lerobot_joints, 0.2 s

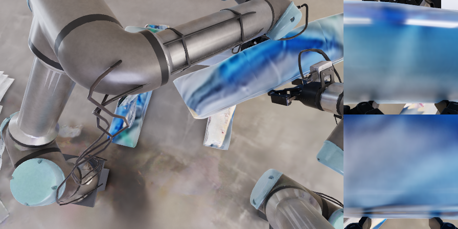R joints 66 -111 152 -152 -60 128, 402 -266 327, 49 33 -81, 55 -83 -1, 88. L joints 41 -44 58 -98 -124 -79, 493 -203 333, -48 -30 -83, -53 85 -1, 88. Camera 80 34 937, 27 6 -96, 15 -99 -2
{"right_j1.pos": 65.9, "right_j2.pos": -111.1, "right_j3.pos": 151.7, "right_j4.pos": -151.8, "right_j5.pos": -59.8, "right_j6.pos": 128.3, "right_grip.pos": 100, "left_j1.pos": 41.3, "left_j2.pos": -43.7, "left_j3.pos": 57.6, "left_j4.pos": -97.9, "left_j5.pos": -123.7, "left_j6.pos": -78.5, "left_grip.pos": 100}

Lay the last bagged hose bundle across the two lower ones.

{"right_j1.pos": 71.6, "right_j2.pos": -110.5, "right_j3.pos": 152.4, "right_j4.pos": -156.9, "right_j5.pos": -64.1, "right_j6.pos": 137.1, "right_grip.pos": 100, "left_j1.pos": 41.5, "left_j2.pos": -44.4, "left_j3.pos": 57.9, "left_j4.pos": -94.4, "left_j5.pos": -122.9, "left_j6.pos": -72.8, "left_grip.pos": 100}
